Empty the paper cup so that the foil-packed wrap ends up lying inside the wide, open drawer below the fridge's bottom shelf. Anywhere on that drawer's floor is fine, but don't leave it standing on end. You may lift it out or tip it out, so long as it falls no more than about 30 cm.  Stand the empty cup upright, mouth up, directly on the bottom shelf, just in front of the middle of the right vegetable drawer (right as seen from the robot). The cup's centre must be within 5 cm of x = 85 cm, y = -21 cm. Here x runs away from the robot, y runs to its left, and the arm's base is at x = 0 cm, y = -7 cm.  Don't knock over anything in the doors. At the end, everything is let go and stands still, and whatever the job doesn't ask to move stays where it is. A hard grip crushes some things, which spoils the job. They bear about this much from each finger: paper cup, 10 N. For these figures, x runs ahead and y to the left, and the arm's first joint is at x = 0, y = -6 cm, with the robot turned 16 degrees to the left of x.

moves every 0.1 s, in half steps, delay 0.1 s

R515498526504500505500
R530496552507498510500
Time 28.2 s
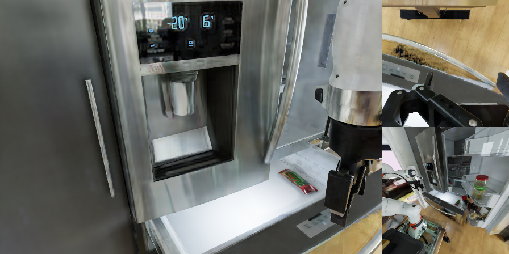C525 R564580330510599498429506430088e662492278

R559492598516496519500
R584488633521494525500
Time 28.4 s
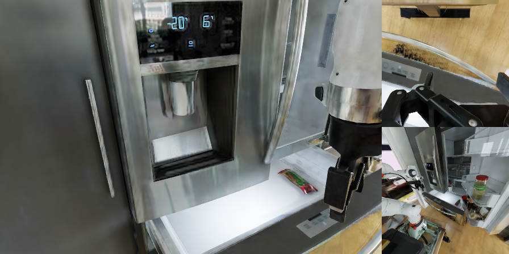C525 R565580334508600499429505430088e663492277

R602486653526494532500
R610486655527494533500
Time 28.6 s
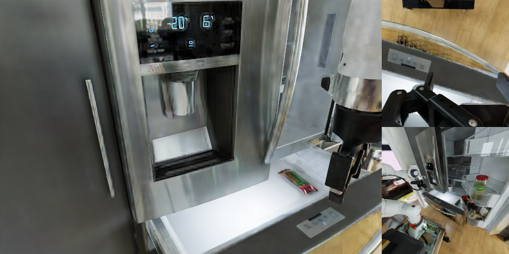C525 R570579344503600503429504429088e666493276

R610486654530494534500
R606488651530492534500
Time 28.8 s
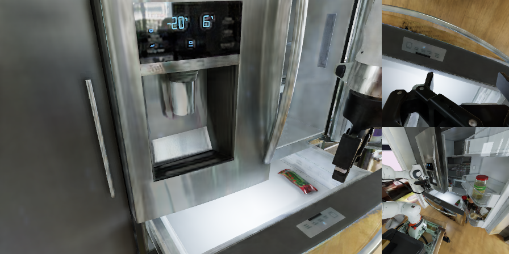C525 R577577357494599509430502429088e670496272

R594492654530490534500
R585494659530490534500
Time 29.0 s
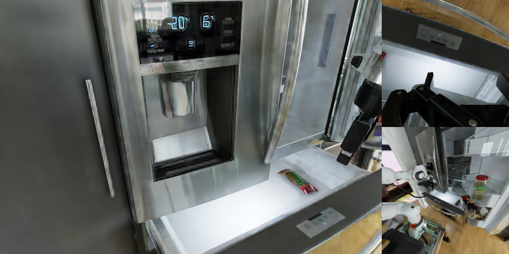C525 R585576369485598516430501428088e673498270

R566498666531490536500
R549502672533488535500
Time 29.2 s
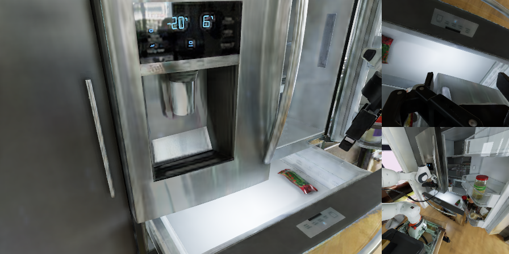C525 R591575381475594522432499427088e675498270

R526510678533488535500
R505516682531486536500
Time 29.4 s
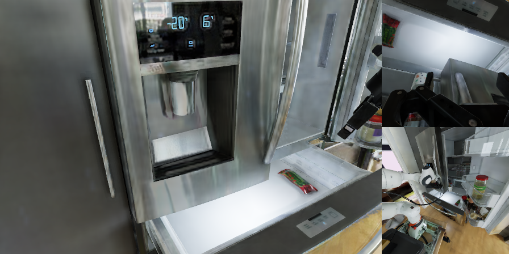C525 R595574394465589530434499425088e676497274

R478520684529484537500
R461518685528484535500
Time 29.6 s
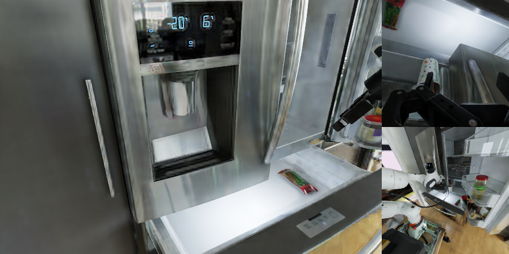C525 R596575407455582535436498423088e677495283

R466514641521490521500
R458512629520490519500
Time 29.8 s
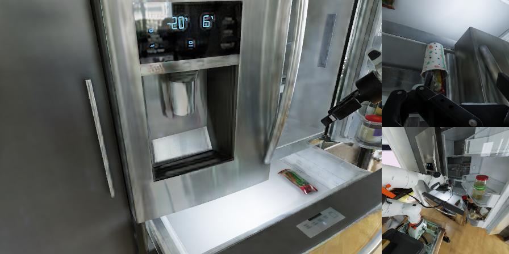C525 R594577419445575538440497420088e679494296

R467502589517494512500
R459502600518492518500
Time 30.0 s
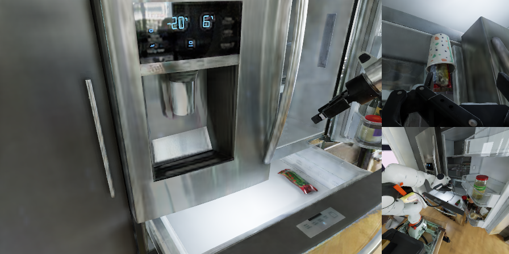C525 R591578427442571540441498419088e679494306

R472500576514494515500
R468502580515492517500
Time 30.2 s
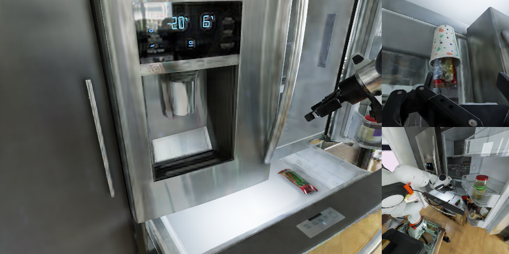C525 R588579433439567542442499418088e679496314

R460500579516492519500
R461498572514492520500
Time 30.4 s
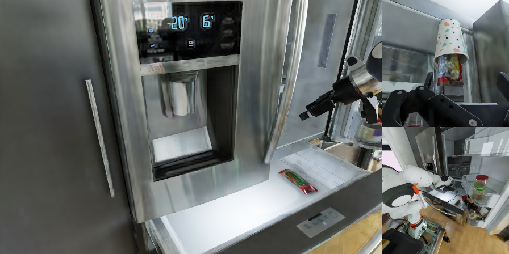C525 R587580438437565543443500418088e680498321

R464498559511492519500
R476494538508494516500
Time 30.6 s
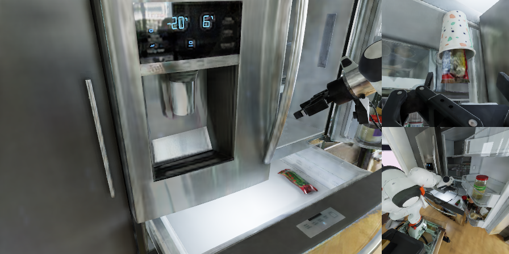C525 R584581443434561544445501417088e682501327

R487490524506496513500
R494488516504498509500
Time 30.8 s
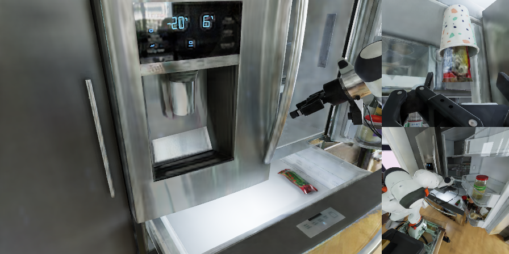C525 R582581446432559544446500416088e683503331

R497490512505498506500
R497492512504498505500
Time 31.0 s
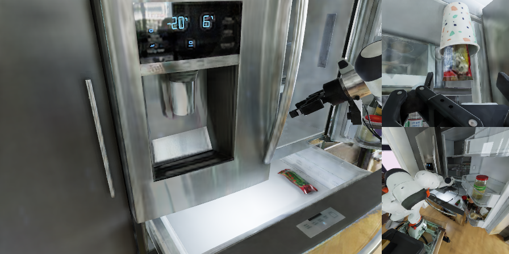C525 R582581446431558543446499416088e684504332

R496492511
R498494510
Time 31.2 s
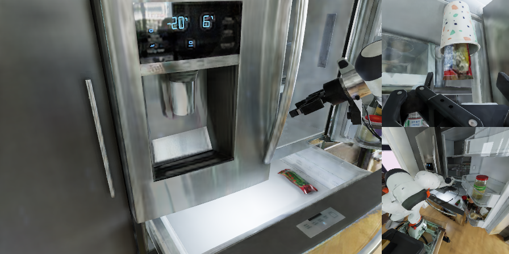C525 R582581446431557543447499415088e685505332

R498496505
R499498503
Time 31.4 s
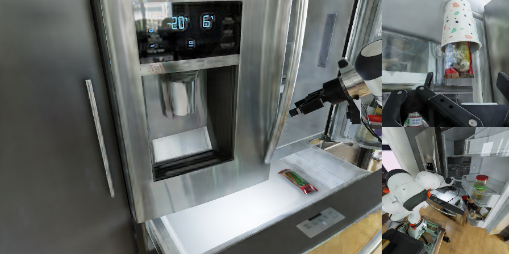C525 R582580447430556544447500415088e685505333

hold
hold
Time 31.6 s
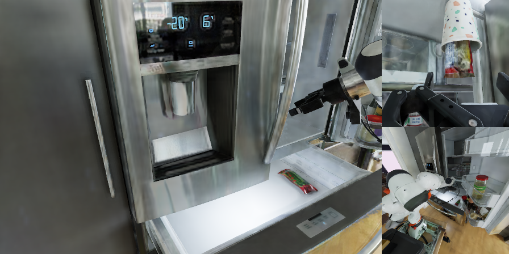C525 R582580447429556544447500415088e686506333

hold
hold
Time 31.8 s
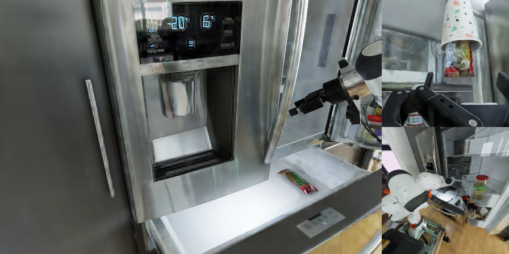C525 R582580447429555544447500415088e686506333

hold
R478512510505504506500
R459524520511506514500
R427542533516506523500
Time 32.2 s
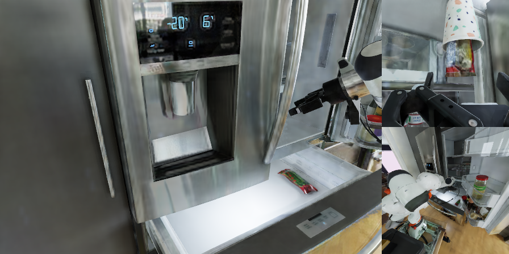C525 R581580449430554546446501416088e686507335

R406556539517504532500
R404554544512500530500
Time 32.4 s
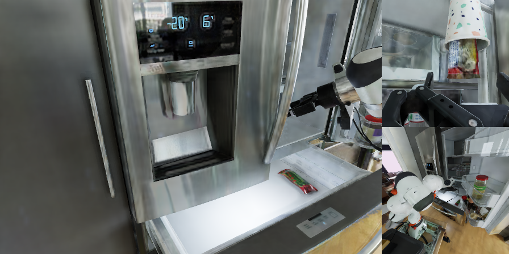C525 R576583451429550550443503418088e686512342

R410546548508498525500
R436526546506498517500
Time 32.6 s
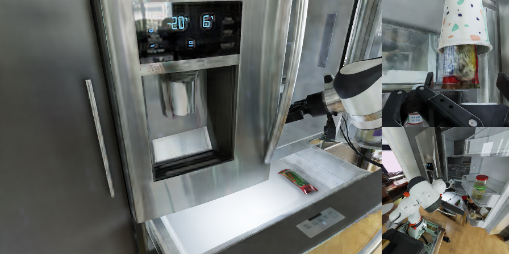C525 R569589453427545551443502418088e687521352

R457508545505500511500
R481490534505500506460
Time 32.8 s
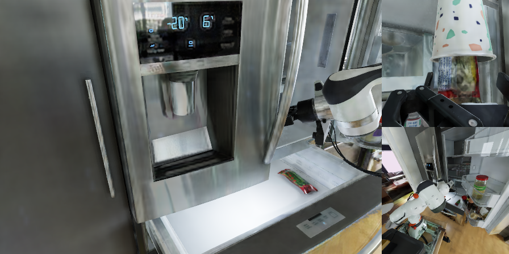C525 R563593455425542551444499417088e686529359

R494482525506500504460
R503480516505500502460
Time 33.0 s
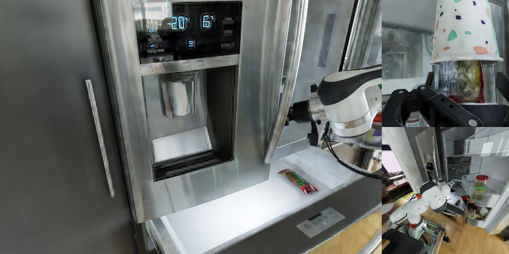C525 R561594457424541551443498418080e685531361

R505482511504500500460
R503484507504500500460
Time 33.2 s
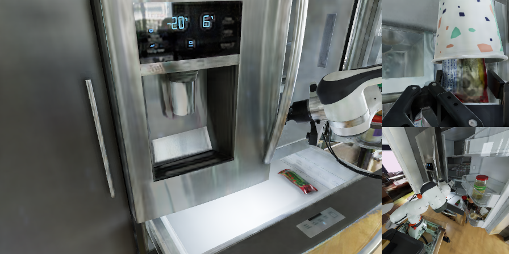C525 R561593458424540551443498418061e684532361

R503484505504500500460
R503486505504500500460
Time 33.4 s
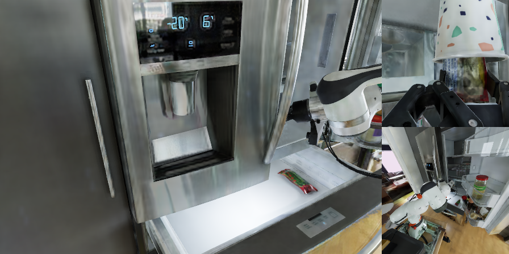C525 R561593458424540552443499418056e684532361

R504488503503500501460
R504492503
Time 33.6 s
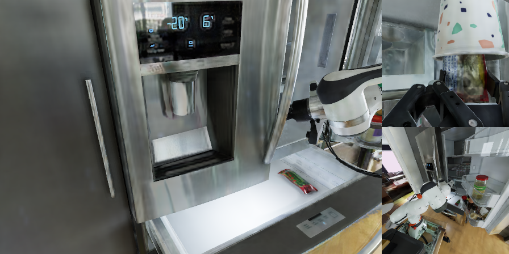C525 R561592459424539552444500417056e684532361

R504494500
R504496498
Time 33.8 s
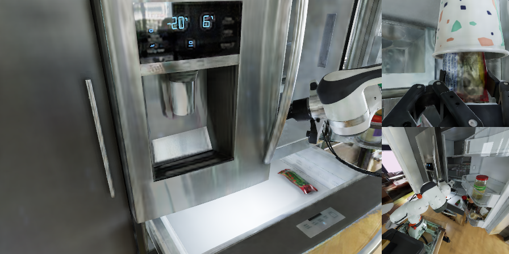C525 R561592459424539552444501417056e684532361

R501498497
R500498496
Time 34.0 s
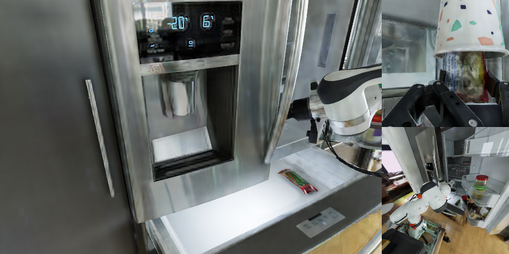C525 R562591459424539552443501418056e685532361

R498498496
R498498496
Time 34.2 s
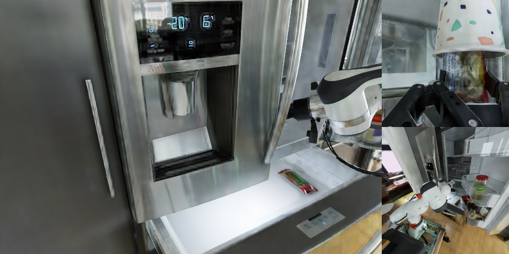C525 R562591459424539552443500418056e685532361

R498498496
R498498496
R500500496
R500500496
R500500496
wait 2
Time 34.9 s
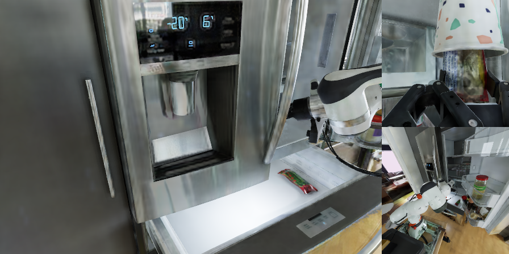C525 R562591459424539552443500418056e685532361

hold
hold
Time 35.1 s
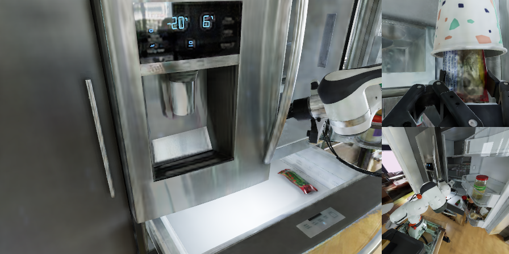C525 R562591459424539552443500418056e685532361

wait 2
R500478500
R500454500
R501414502
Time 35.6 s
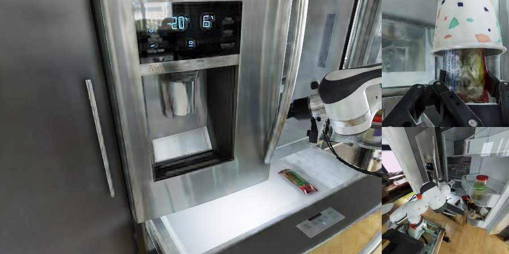C525 R561590459424538552443500418056e685531360

R502386499
R505370497497500495490
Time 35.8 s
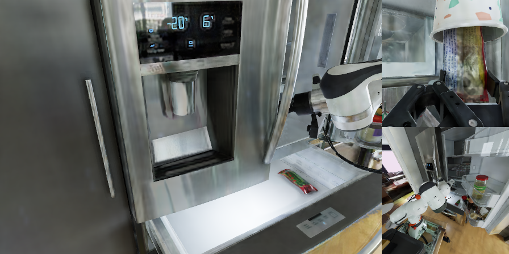C525 R561583459423536553443499418056e686529359

R506364499496500491490
R504390500495500489490
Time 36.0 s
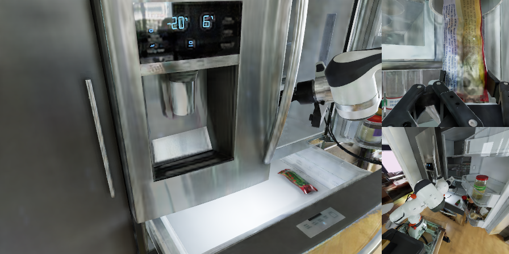C525 R561572459422534553444499417056e686524355

R504414503495502489490
R502456504495502489490
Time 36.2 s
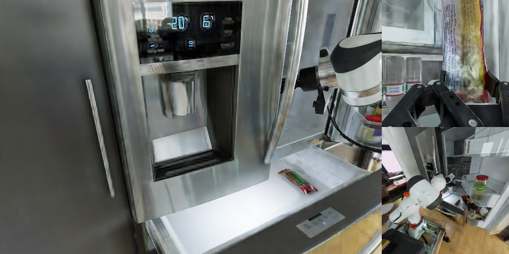C525 R562562458422535552444500417056e684517350

R500482504496502491490
R499498507495502494490
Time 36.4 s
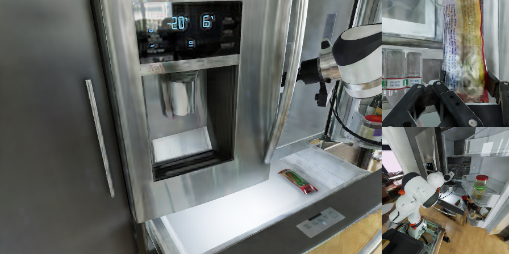C525 R562559458423536553444500417056e682513346

R497502508
R497502508
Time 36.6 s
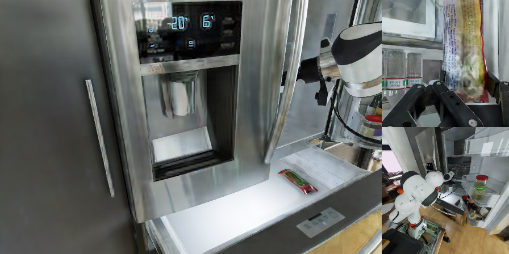C525 R562558458424537553443501418056e681511346

R497502508
R498500510
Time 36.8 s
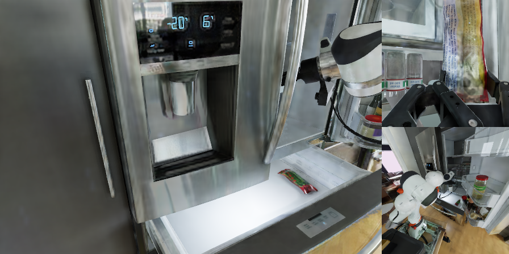C525 R562559458424538553443500418056e681511345

R500500509
R499500507
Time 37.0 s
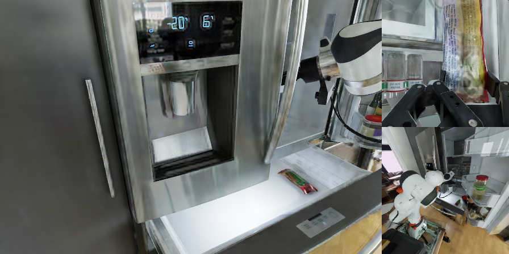C525 R562558458424539552443499418056e680510345

R497502504
R496502502
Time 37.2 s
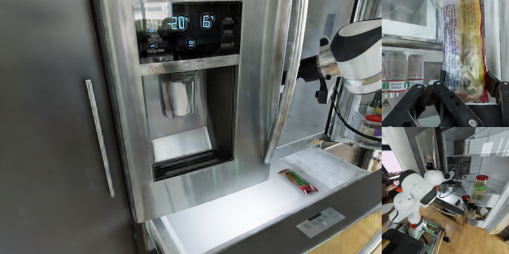C525 R562558459425539552443500418056e680509345

R496502500
hold
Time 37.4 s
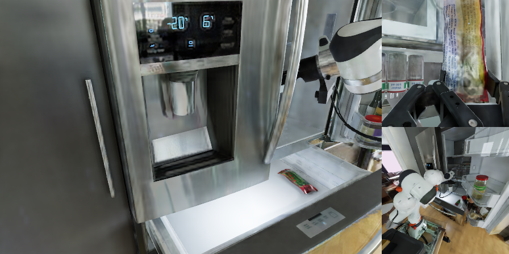C525 R562559459425540552443500418056e679509345

hold
hold
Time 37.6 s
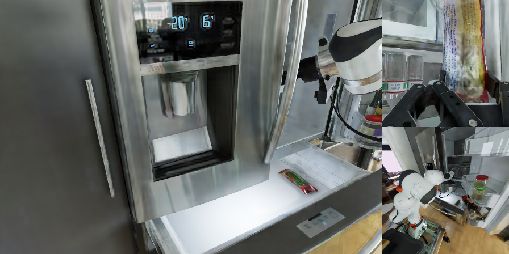C525 R562559459425540552443500418056e679509345

hold
R523500484496496495490
R548502470493492490490
R590516443487486477490
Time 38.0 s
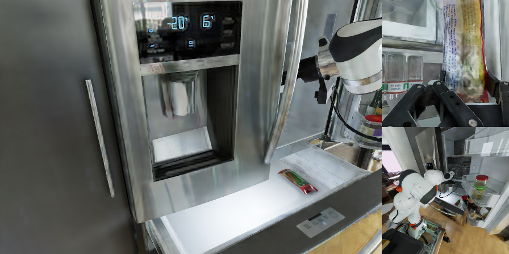C525 R562559459424541551444500417056e679509344

R627528419481482465490
R626580412478480455490
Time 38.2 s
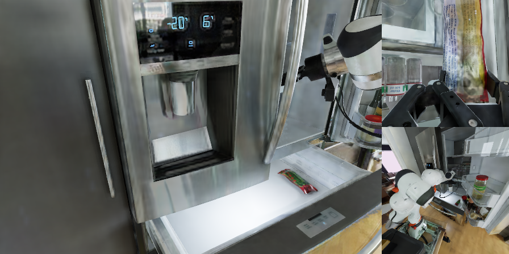C525 R568559456424544547447499415056e682507339

R611628418475482448490
R564672438477484449490
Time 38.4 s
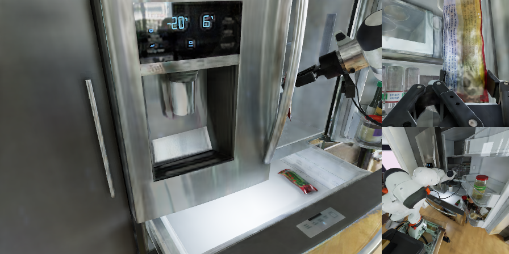C525 R578562451426554540452499412056e683503331

R526690457480486454490
R504698476484486457490
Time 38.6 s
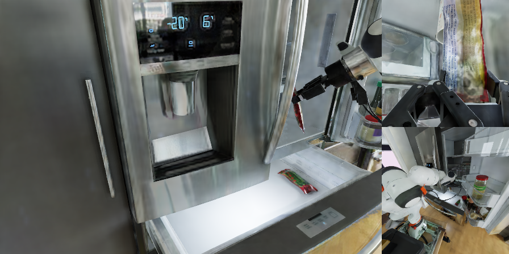C525 R583574447431564533455498411056e681501328

R496696487486486458490
R495688494490486460490
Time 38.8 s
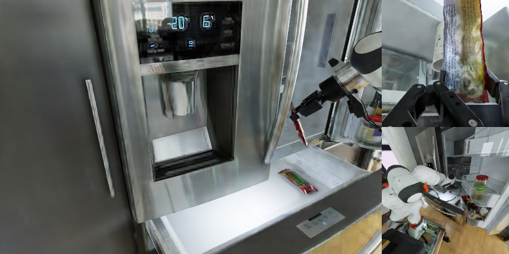C525 R583589445437572527458497409056e675500333

R496678502492486464490
R495672509495490471490
